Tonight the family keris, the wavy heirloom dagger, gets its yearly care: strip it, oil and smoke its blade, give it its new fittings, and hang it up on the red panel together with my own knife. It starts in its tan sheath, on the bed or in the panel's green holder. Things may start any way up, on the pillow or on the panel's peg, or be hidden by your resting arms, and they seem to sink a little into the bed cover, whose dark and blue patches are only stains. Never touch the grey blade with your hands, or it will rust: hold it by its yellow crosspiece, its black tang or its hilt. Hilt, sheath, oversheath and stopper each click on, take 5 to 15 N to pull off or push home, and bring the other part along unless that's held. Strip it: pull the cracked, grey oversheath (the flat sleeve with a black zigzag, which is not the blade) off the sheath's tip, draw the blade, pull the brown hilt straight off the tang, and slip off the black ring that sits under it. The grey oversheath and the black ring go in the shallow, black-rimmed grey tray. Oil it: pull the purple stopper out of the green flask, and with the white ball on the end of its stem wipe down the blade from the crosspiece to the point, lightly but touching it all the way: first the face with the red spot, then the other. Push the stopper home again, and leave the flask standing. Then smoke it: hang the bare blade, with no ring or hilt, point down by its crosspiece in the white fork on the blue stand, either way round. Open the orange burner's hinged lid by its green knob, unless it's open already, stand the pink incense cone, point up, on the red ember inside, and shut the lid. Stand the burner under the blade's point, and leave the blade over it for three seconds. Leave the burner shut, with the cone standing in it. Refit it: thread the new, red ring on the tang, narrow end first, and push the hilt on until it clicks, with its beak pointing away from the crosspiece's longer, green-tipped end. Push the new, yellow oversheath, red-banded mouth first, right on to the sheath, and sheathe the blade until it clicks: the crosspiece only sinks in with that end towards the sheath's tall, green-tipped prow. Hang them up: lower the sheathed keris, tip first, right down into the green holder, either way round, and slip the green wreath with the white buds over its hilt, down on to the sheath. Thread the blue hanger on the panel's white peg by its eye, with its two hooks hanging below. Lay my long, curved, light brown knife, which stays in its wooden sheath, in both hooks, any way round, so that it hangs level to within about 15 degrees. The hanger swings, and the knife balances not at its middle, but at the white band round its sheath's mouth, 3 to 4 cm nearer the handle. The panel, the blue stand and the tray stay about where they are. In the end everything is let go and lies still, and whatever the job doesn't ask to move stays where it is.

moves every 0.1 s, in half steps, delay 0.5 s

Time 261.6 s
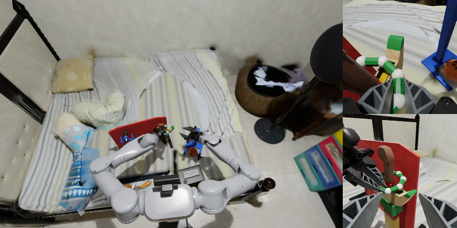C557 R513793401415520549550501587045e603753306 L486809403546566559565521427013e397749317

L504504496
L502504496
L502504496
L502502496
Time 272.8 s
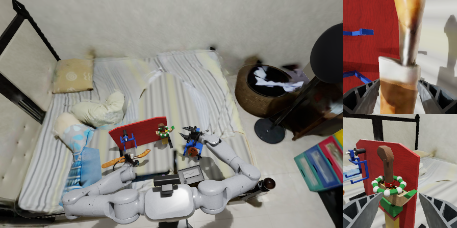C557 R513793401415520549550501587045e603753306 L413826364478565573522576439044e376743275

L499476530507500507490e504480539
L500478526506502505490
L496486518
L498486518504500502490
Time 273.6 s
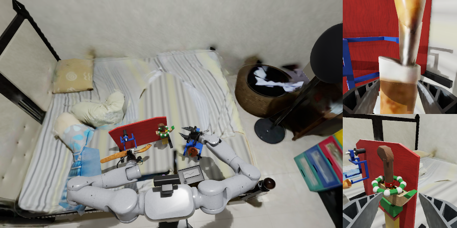C557 R513793401415520549550501587045e603753306 L415819370471556578516583446043e378738289

L499494506
L499492506
L499494506
L499494506
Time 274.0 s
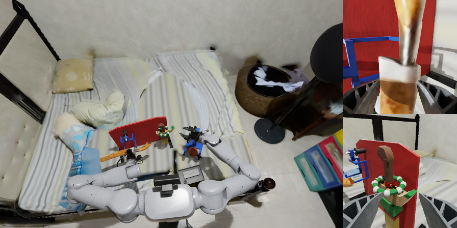C557 R513793401415520549550501587045e603753306 L415817372470554578515584448043e378737290

L499494506
L499494506
L499494506
L500494504
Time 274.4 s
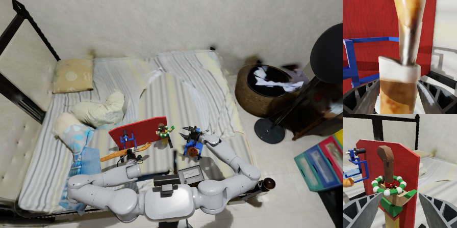C557 R513793401415520549550501587045e603753306 L415817372470554579515584448043e378737291

L502494504
L500494504
L500494504
L500496504
L500496504
L500496504
L502496504
L502496504
L502496504
L500496502
L500496502
L500496502
L500496502
L500496502
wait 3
L489498527
L481498554500500498490
L480498564
L485502559
L490512541
L493518530
L499524512
L502530502
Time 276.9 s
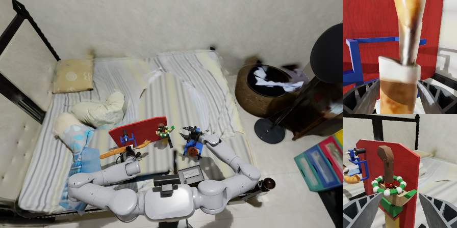C557 R513793401415520549550501587045e603753306 L411817382471554579516584448043e379736294

L504522496498502500514e507498515
L502512496498502500513e505492512
L502502500500502500511
L504504500
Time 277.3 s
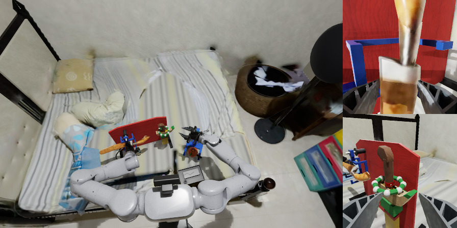C557 R513793401415520549550501587045e603753306 L410819387471553579516584449043e381736298

L503508494
L503510494
L501510494
L506498478
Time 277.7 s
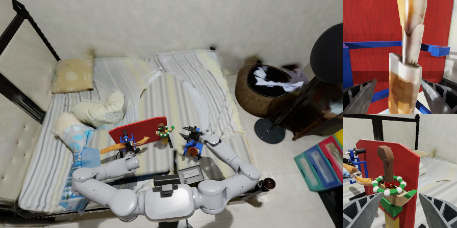C557 R513793401415520549550501587045e603753306 L410820388471553580515585449055e381736299

L511488463
L517476445
L520470436
L525464426496514500500
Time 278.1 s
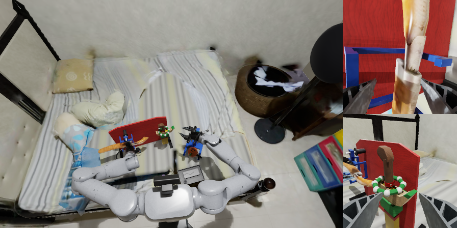C557 R513793401415520549550501587045e603753306 L410820388471553580515585449055e381736299

L527458422496526500500
L509480445496516498500
L498498478
L497506494
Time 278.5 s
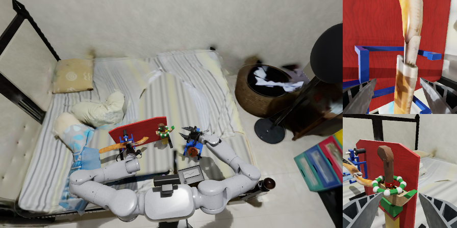C557 R513793401415520549550501587045e603753306 L414814379471553580515585449055e378734293

L499508492
L499508492
L499510492
L499510494
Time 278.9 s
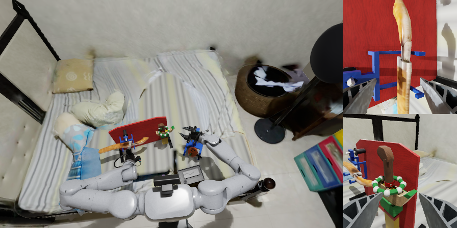C557 R513793401415520549550501587045e603753306 L417808370482553583509585448055e375730283

L499510494
L499510494
L499510494
L499510494
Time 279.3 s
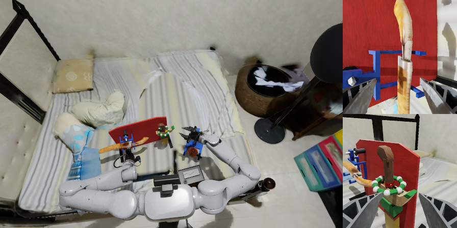C557 R513793401415520549550501587045e603753306 L417808370482553583509585448055e375730282

L499508494
L500504496
L500502498
hold
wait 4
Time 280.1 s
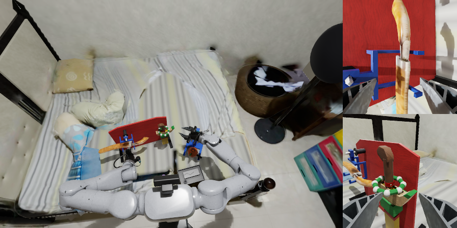C557 R513793401415520549550501587045e603753306 L417809370482554582509584447055e375730282

hold
hold
hold
hold
